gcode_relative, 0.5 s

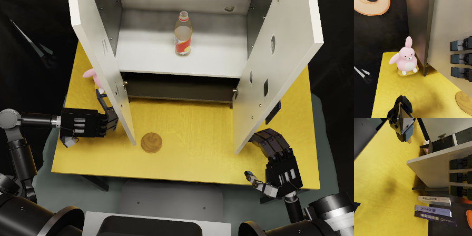R 275 -309 228, 35 43 -83, -93 22 -28, 112, tips -110 -43 143, -157 -168 131, -132 -190 131, -105 -209 123. L 403 337 252, 72 33 -61, 52 -84 16, 114, tips -112 41 144, -161 174 130, -137 197 129, -107 213 123. Camera -3 -41 1382, 35 3 -94, 8 -100 0

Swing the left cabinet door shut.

T1 G91 G1 X10.1 Y25.6 Z-4.4 A-0.6 B1.6 C0.4 S110.7
T2 G91 G1 X-2.3 Y-25.1 Z-10.8 A-4.6 B4.1 C7.5 S114.0
